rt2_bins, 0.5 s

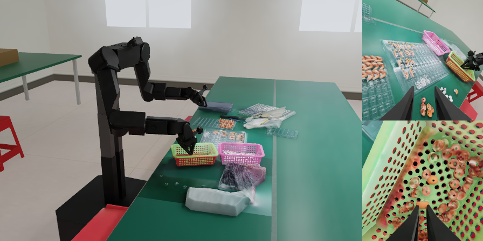R 482 -196 49, 19 24 -95, 82 -57 2, 10. L 404 313 150, 74 -62 -25, -42 -72 55, 29. Camera 989 -1731 815, -32 88 -34, 94 34 0

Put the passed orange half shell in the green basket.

0 129 127 123 126 128 127 240 128 128 128 128 128 128 179
